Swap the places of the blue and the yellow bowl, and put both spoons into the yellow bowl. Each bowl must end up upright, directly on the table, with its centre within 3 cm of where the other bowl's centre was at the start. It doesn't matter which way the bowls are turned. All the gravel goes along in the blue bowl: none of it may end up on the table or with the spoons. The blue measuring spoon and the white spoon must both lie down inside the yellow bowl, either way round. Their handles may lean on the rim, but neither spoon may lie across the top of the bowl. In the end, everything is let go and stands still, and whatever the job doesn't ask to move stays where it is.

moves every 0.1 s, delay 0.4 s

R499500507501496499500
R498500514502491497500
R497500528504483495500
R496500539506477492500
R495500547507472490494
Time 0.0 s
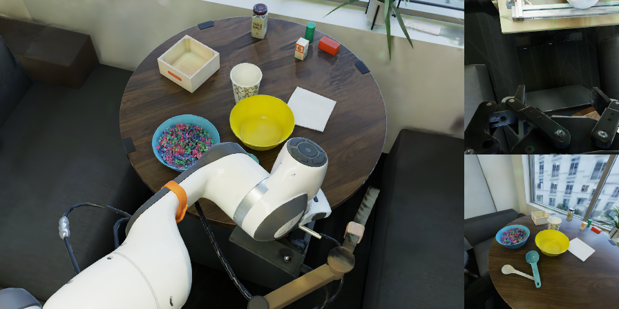C556 R513740349484598486413492549088e438651279

R494500549507470489494
R495500549507468489484
R496500549506468489489
R497500549506467489480
R498501549507467488489
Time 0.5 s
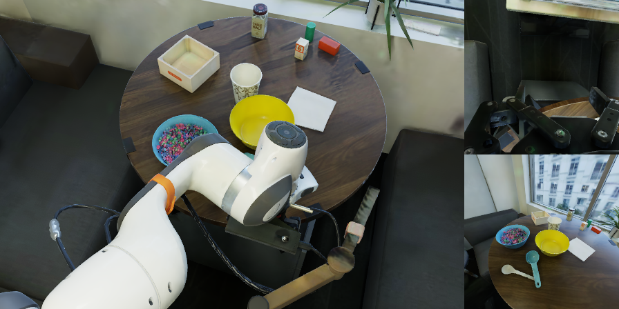C556 R512740361493599490404496529084e439651279

R498501550507467488479
R497501550507468488488
R496500550507468488478
R496500551506467488488
R496500551506467489487
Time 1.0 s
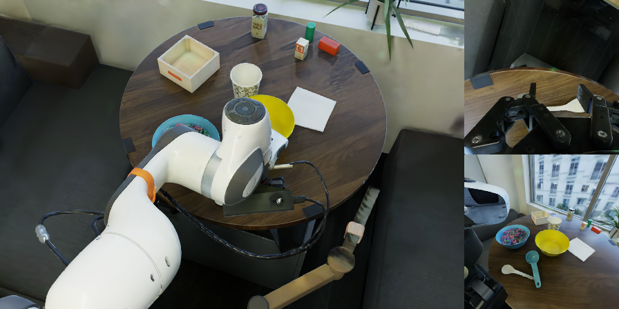C556 R509739380508600499401508490059e443651279

R496500552506467489500
R497500552507468489500
R498499552507468489500
R499499548506470489500
R499499544506473490500
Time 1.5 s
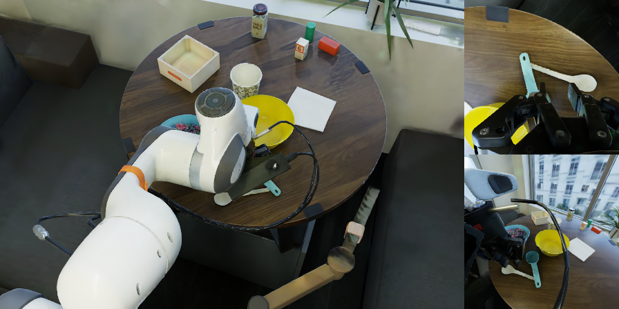C556 R507739399519597514414524454035e447649283

R500498537504478492500
R501497531504482493500
R504496522502488495500
R505496514502492496500
R505495509501495497500
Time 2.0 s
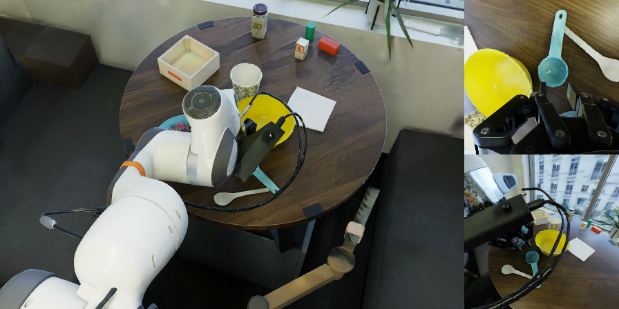C556 R504740417522592531441538429034e451648290

R505495507501497498500
R504495506501498498500
R504496506
R504497505
R503499503
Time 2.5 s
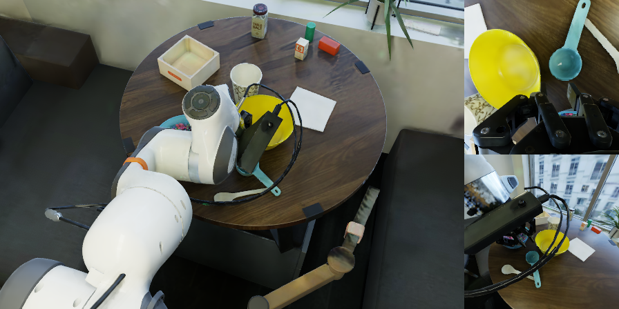C556 R504740421522591534449541424034e453647292

R502499502
hold
hold
hold
hold
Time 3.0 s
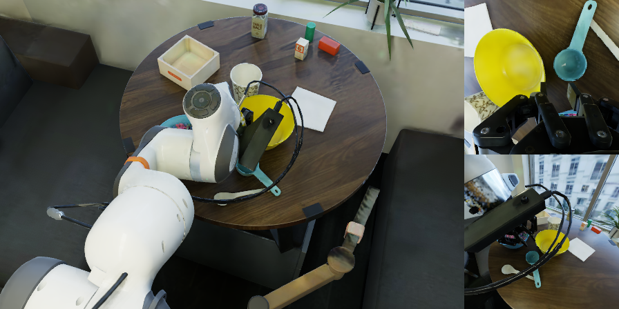C556 R505739423523591535451542424034e454647293

hold
R503501500500496500500
R506501500500492500500
R513502501500484500500
R517503502500479501500
R519503503500475502500
R521503505500472502500
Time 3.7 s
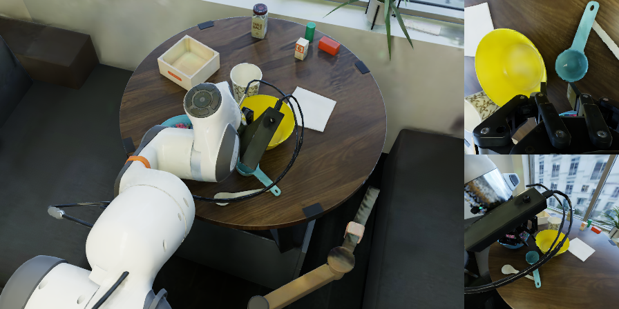C556 R505739423523590536453543423034e454647293

R520503506500471502500
R519503507500470502500
R516503506500473502500
R513502505499475503500
R508501504499480503500
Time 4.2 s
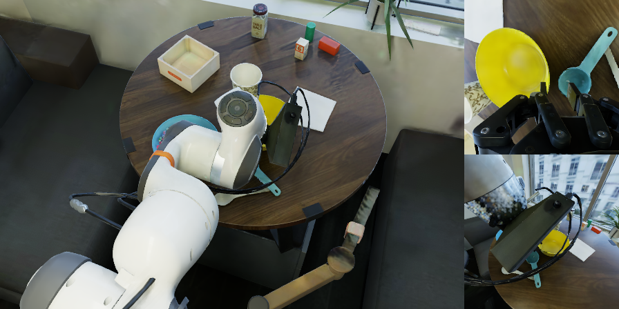C556 R514740423513591540477542412034e461648293

R505499504499483503500
R500499503499489503500
R496498503499494503500
R493498502499497504500
R492499501499498504500
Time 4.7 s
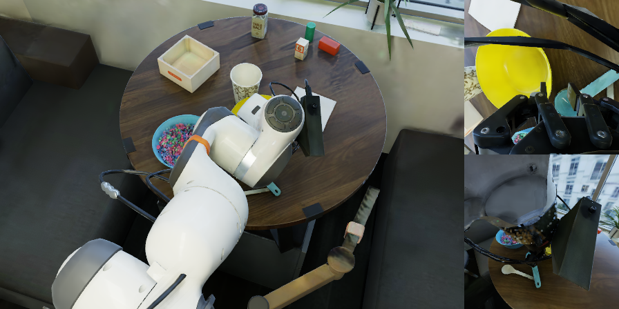C556 R522742424500590543508543410034e468649297

R492499500499499504500
R493499500499499504500
R494499500500499504500
R496499500
R498499500
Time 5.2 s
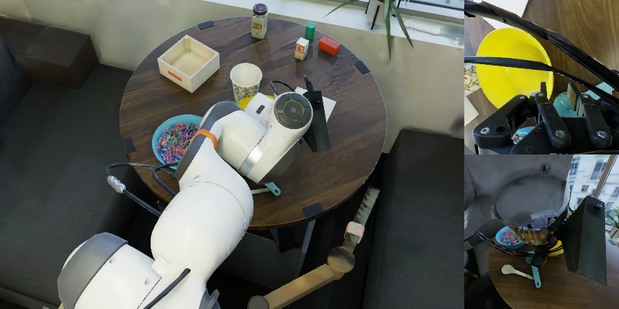C556 R523742425498591542512542410034e469649298

hold
hold
hold
R499508503
R499516507
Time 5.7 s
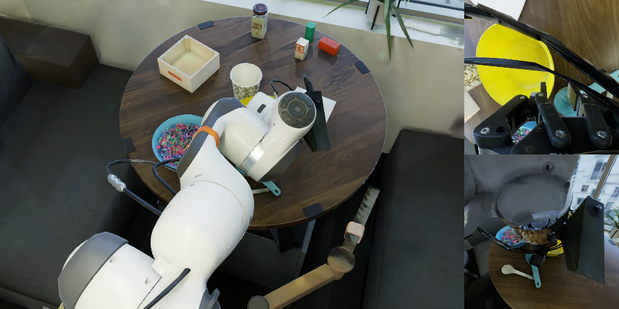C556 R522741425495591542512542410034e469649299

R499523511
R501525512
R503524513500501497500
R504520511500502497500
R505514509501502497500
R506511507501502497500
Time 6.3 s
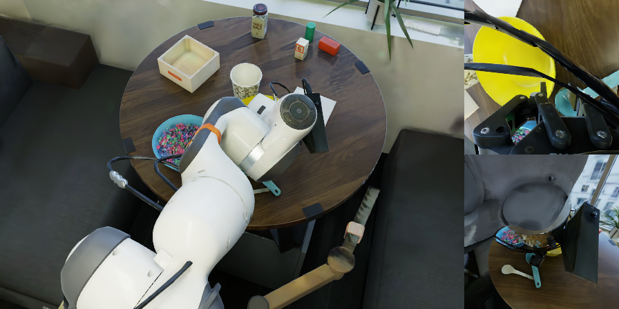C556 R520745426492591542512542410034e469649301

R506509507501501497500
R506509506502501497500
R506509507502501497500
R506510506501501497500
R505509505501501497500
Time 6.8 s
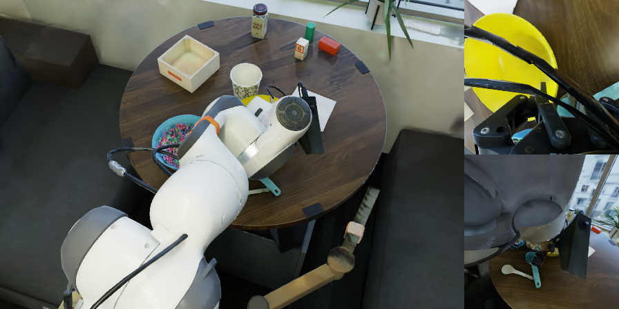C556 R519751429492591541511541410034e468648309

R506506504501502497500
R506503503501502497500
R506502502501502497500
R506501502501502498500
R505501501501501498500
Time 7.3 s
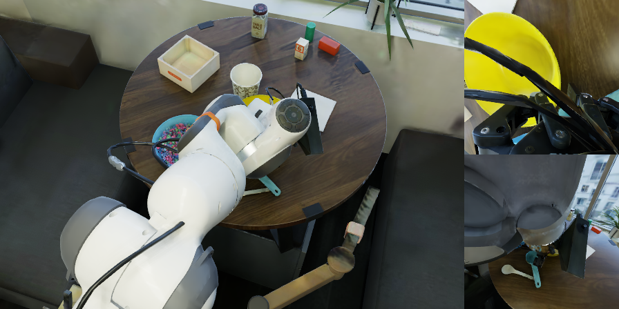C556 R519754430492591541512542410034e467648312

R504502501
R502502500
Re503500498
hold
hold
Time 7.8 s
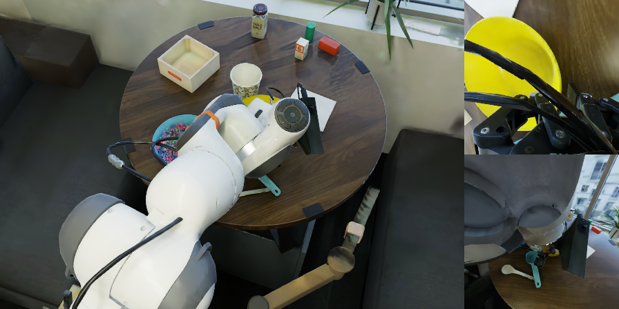C556 R520754431494591541512542410034e466648313

R499500498
R499500498
R499500498
R499500498
R498500499
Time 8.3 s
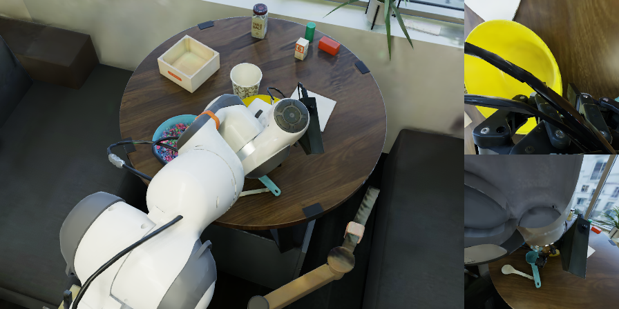C556 R521754431495591542512542410034e466648314

R498499499
R498499500
R498499500
R498499500
hold
hold
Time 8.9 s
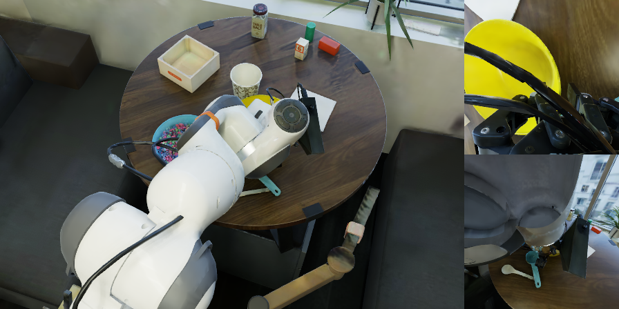C556 R521755431495591541513541410034e467648314

hold
hold
hold
hold
R501500500500501499466
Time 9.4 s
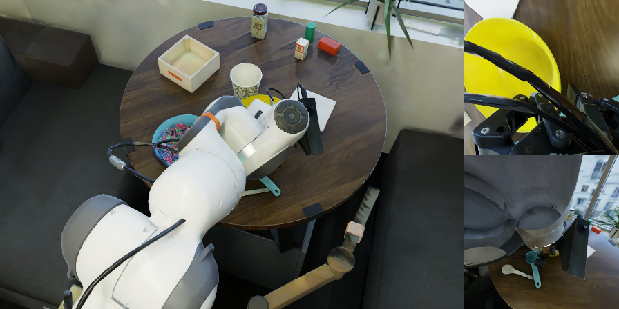C556 R521754431494591542512542410034e467649313

R501500500500501499465
R500500500500500500468
R499500500500500500479
R500500500500500500488
hold
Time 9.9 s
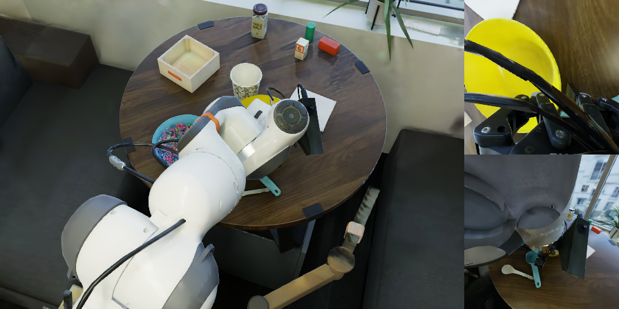C556 R521754431495591542512542410026e467649313

hold
hold
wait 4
R500489499
R499478499
R490461495500502500497
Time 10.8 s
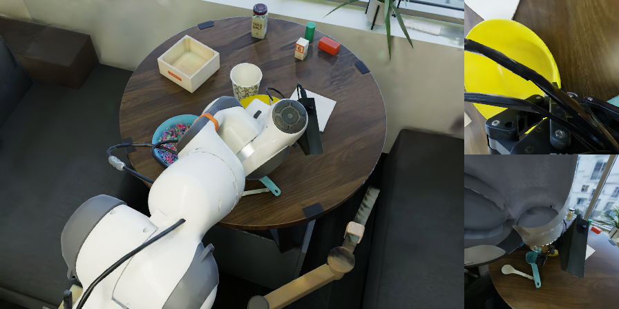C556 R520754431495591542512542410003e467648312

R481447490501504501497
R464440483501505503497
R451441477501505503497
R438450473500505503497
R430460472499505503497
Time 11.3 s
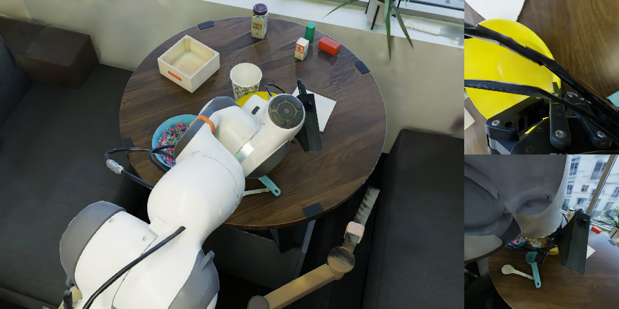C556 R520749431498591541511541410003e467648308

R425472477499506502497
R424480481498506502497
R424488489497507501497
R426494495497507501497
R428500505496507500497
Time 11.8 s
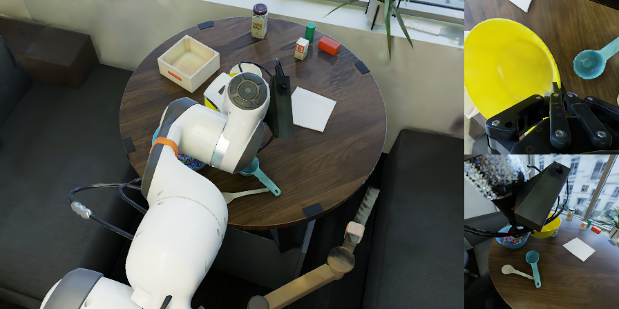C556 R501728427500590544504544410003e465650288

R431505512496507500497
R435511522496507500497
R437517531496508500497
R442525543497508500497
R445530553497508500497
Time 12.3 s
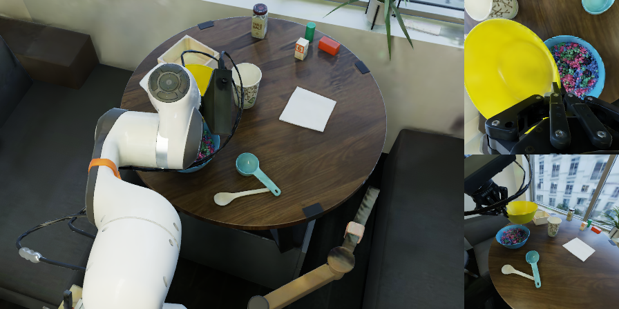C556 R467721427502589545496545411003e459651281

R452542558497507500497
R458551560497507500497
R469559554497507500497
R477564547497507499497
R486560535498506499497
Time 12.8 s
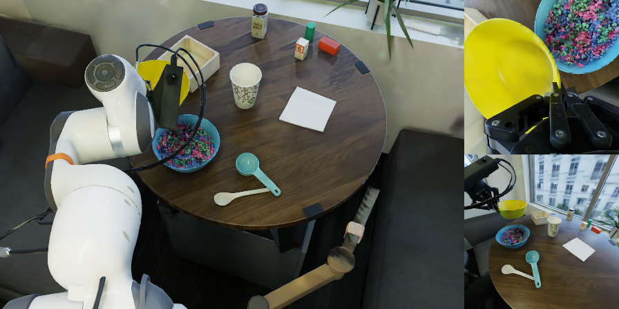C556 R446726436505590544489544411003e454648291

R493554526498505499497
R498540518498503500497
R501529513
R503517511
R504510509
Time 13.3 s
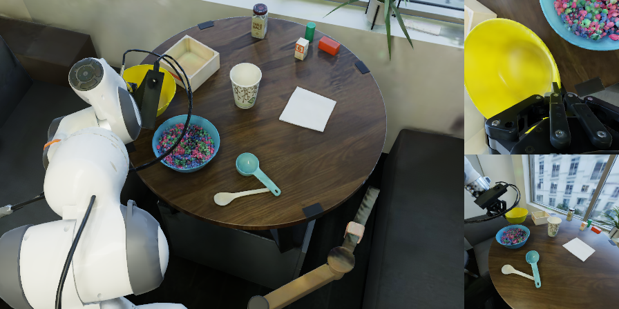C556 R435746450508590542482543412003e449647314

R504507508
R504506507
R503506507
R503506507
R503506507
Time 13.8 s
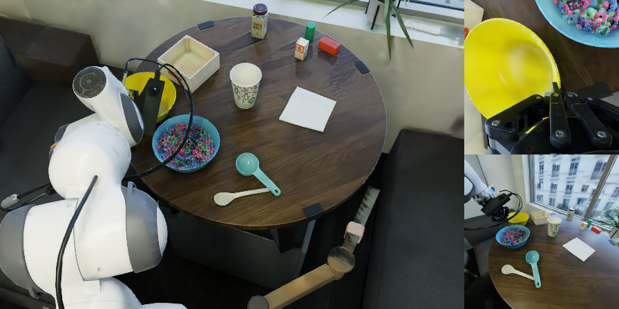C556 R434753452508591541481542411003e448647321

R503505505
R502503503
hold
hold
R500501498
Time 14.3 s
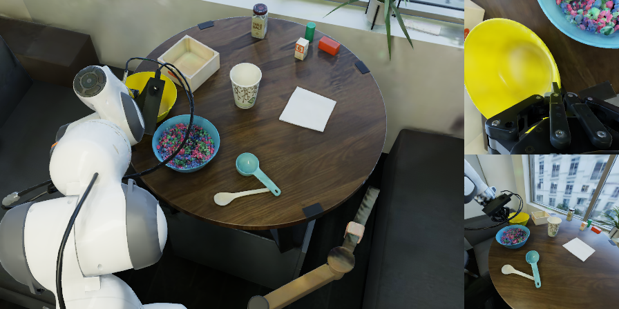C556 R434754453509591541481542411003e448648322

R499501497
R499501497
R499501497
R499501497
R499501497
R499501497
R500501497
R500501497500501500529
R500501497500501500529
R500501498500500500529
R501500498500500500525
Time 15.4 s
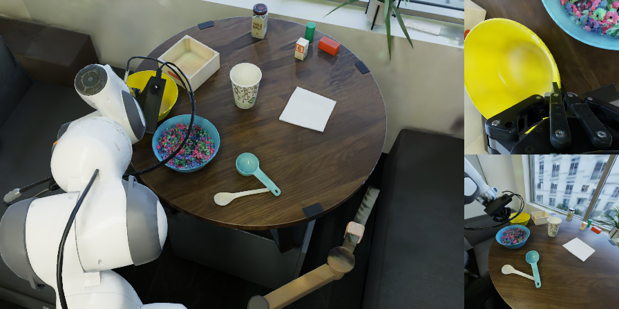C556 R435755454509591541480542411003e447648324

R501499499500500500515
R501498500500500500506
R501498500
R500498500
R500498500
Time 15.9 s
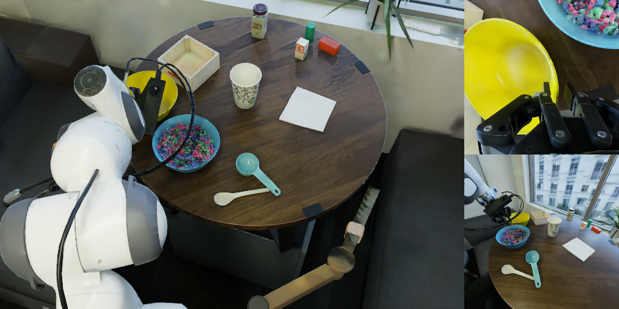C556 R435755454509591541480542411029e447648323

R500498500
R500498500
R500498500
hold
R499489495
R498479491
R500470481500505500500
R502463471500510500500
R510466454501517500500
R518472440501522500500
R526482429501525500500
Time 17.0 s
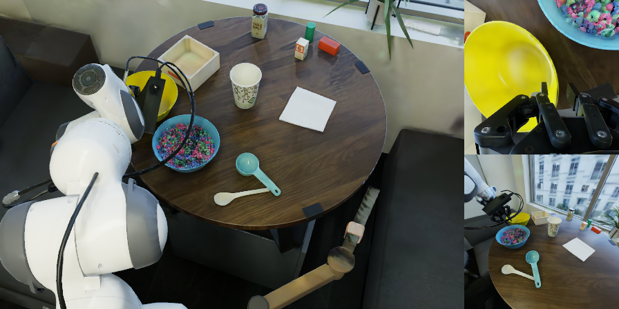C556 R435751452510591541479542412032e448647319

R532489425501526500500
R533494430502524499500
R532497436502522499500
R526499448502518499500
R521500458502515499500
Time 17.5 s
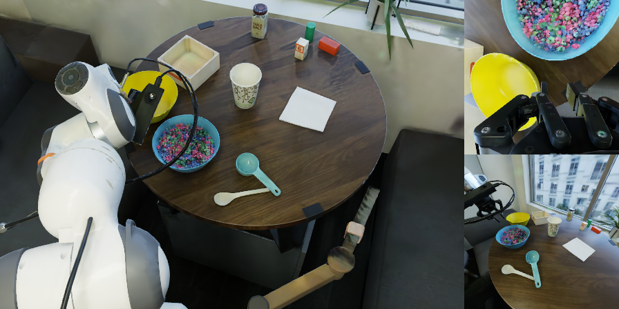C556 R441741434520592535457540419032e450647301

R514501474502510499500
R508501486502506499500
R504501494502503498500
R503502498
R503502500
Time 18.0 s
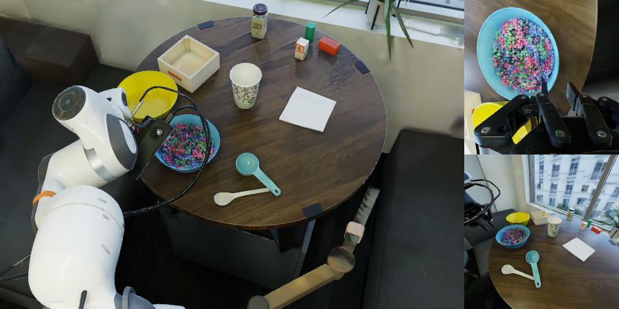C556 R449740416527592530441540430032e451649283

R503501501
R502501501
hold
hold
R500500502
